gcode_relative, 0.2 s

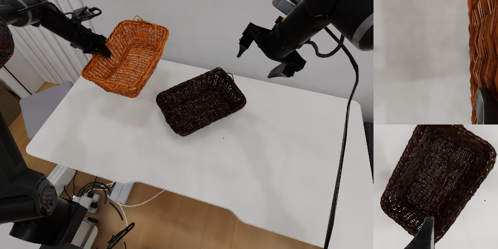R 436 -67 338, 30 28 -91, -17 -92 -34, 85. L 481 409 217, 37 -36 -85, -7 -93 36, 12. Camera 17 -10 689, 49 14 -86, 28 -96 0

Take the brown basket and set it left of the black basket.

T2 G91 G1 X-1.0 Y21.1 Z-47.4 A-0.1 B0.1 C0.5 S0.0
